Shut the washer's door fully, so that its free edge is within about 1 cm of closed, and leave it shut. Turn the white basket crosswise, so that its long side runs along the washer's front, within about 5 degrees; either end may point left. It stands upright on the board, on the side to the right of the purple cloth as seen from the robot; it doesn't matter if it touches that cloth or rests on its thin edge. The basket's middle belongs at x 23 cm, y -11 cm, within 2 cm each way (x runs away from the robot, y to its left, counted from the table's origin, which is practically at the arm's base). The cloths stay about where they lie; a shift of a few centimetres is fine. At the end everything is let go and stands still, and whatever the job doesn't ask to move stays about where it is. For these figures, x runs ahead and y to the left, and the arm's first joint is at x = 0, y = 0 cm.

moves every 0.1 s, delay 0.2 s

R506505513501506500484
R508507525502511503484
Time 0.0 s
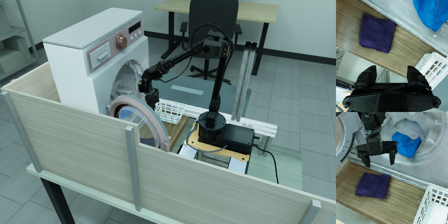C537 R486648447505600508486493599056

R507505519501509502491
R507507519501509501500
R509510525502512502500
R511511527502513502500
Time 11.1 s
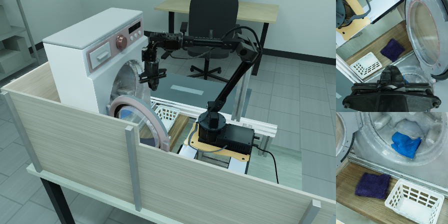C537 R488608426495600500419496442000

R484481465501482497500
R484490467501484497500
R487494471501486497500
R486498471502487497500
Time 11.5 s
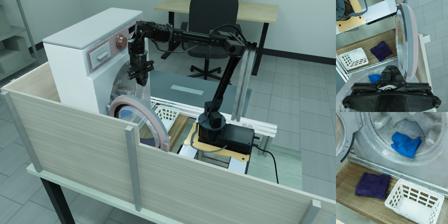C537 R480597412497600500436498423000

R485501470502486497500
R490502479501490497500
R493510485501492497500
R494514485501490498500
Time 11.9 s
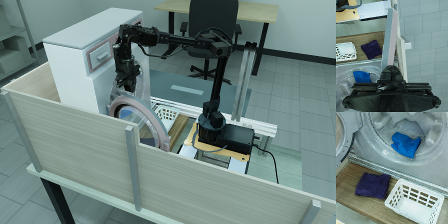C537 R473596401499600500450499413000

R496511488501493498500
R499512494501497499500
R500513498
R501514498
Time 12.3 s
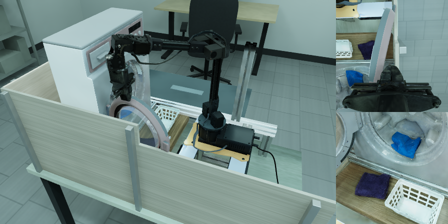C537 R471600397502600501459502409000

R502513498
R503508499
R503506499
R502507499
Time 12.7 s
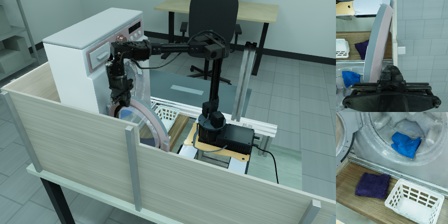C537 R470605396501600501459502409000

R503508499
R503508499
R503507499
R503503499
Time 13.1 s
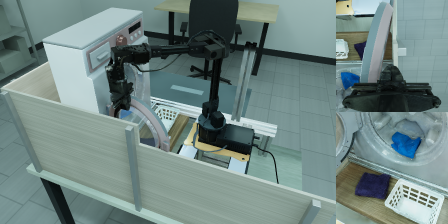C537 R470608396502600502459502409000

R503501499
R503500499
R503500499
R503500499
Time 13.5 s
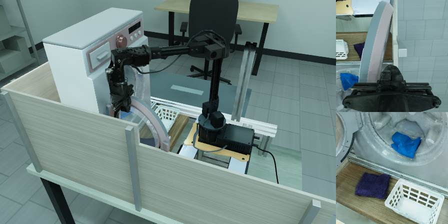C537 R470609396502600502459502409000

R503500499
hold
hold
hold
hold
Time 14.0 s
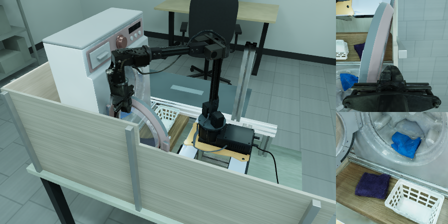C537 R471609396502600502460503409000

R507500507501499501500
R514500513501499502500
R520499520501500504500
R521499527502500505500
R516499522502500503500
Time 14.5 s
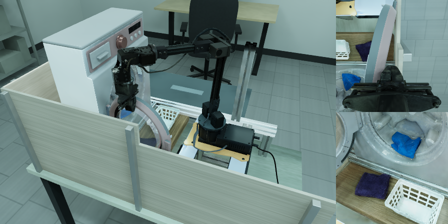C537 R475610398500600503461502408000

R513499525501501503500
R513499531502501504500
R511500527502503503500
R507500528502502504500
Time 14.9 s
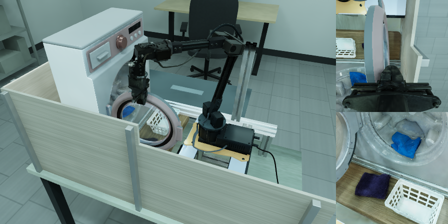C537 R482609407494600505463502407000

R506500533502501505500
R506499529502503504500
R502499530502503504500
R499500534502500505500
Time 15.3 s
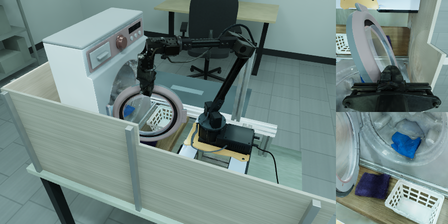C537 R485609418488599507462502408000

R499500529501503504500
R496500528501504504500
R492500532502501505500
R493500527501502504500
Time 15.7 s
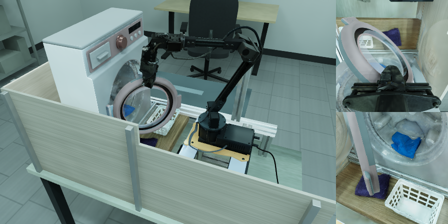C537 R485609430482598510462503408000

R490501527501503503500
R484501528501501504500
R488502522500502502500
R487501518500502502500
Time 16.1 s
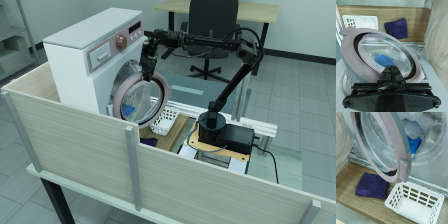C537 R482609441476596513463503407000

R484500516501501503500
R485500515501502503500
R488500512
R488500511
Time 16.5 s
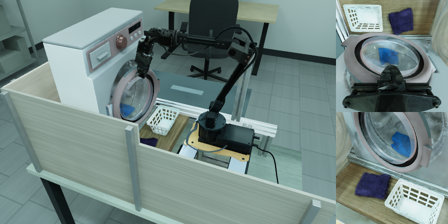C537 R477609447473595515461503408000

R489500510
R490500508
R493500505
R494501505
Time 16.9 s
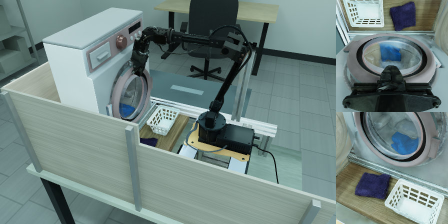C537 R473609451472595515461503408000

R493501505
R491500506
R491500506
R493500505
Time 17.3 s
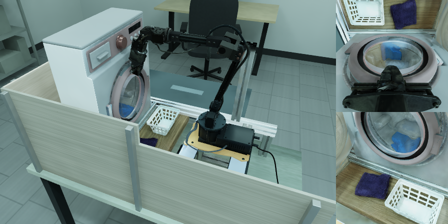C537 R472609452472595515461503408000

R494500504
R494500504
R495499504
R495499504
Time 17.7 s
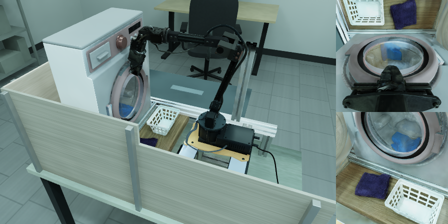C537 R471610452473595515460503408000

R495500504
R496499503
R495499503
R495499504
R496498504
R496499503
R496499504
R495498504
R496499503
R496499503
R496498503
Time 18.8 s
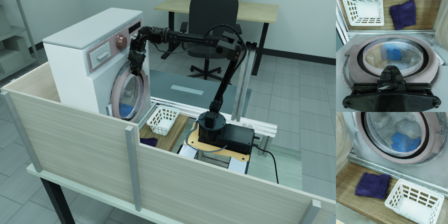C537 R471610452474596514460502408000

R506496499500500502540
R515493495501500502540
R522484493501500501540
R528476491501500501525
R525477491500500499512
